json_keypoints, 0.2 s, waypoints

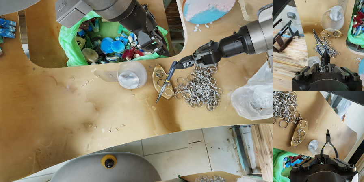R 369 -100 126, -9 72 -69, -60 51 61, 7. L 377 -38 220, -16 -71 -68, 97 3 -26, 25. Camera 158 188 720, 23 -28 -93, -10 -96 26
{"right": {"points": [380.7, -186.0, 209.1, 377.6, -106.7, 118.0, 361.0, -92.8, 134.9]}, "left": {"points": [395.9, 47.6, 301.6, 398.4, -37.4, 214.0, 355.1, -38.8, 225.5]}}

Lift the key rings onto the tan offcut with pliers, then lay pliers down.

{"right": {"points": [368.1, -183.8, 203.0, 363.6, -104.5, 112.5, 354.1, -92.7, 125.5]}, "left": {"points": [390.2, 57.9, 307.2, 392.0, -27.1, 219.1, 345.7, -27.7, 231.9]}}
